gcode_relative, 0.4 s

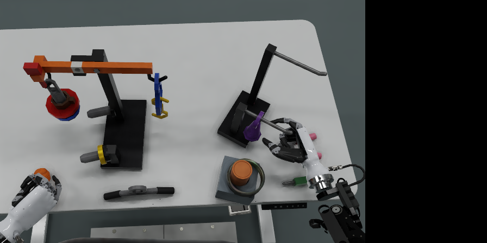R 420 -287 106, 50 82 28, 85 -52 2, 45, tips -68 108 188, -75 175 204, -73 119 151, -92 124 140, -112 128 130. L 346 297 39, 70 17 -69, 26 -96 3, 60, tips 48 101 185, 50 194 194, 53 127 144, 74 131 135, 95 135 126. Camera 82 -48 894, 44 -3 -90, -7 -100 0

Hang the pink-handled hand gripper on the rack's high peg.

T1 G91 G1 X-5.5 Y-37.8 Z-21.8 A-31.1 B12.2 C9.9 S68.8
T1 M100 (thumb) -0.5 -5.5 1.4
T1 M100 (index) 1.7 8.7 -1.0
T2 G91 G1 X0.0 Y0.0 Z0.0 A0.0 B0.0 C0.0 S57.6
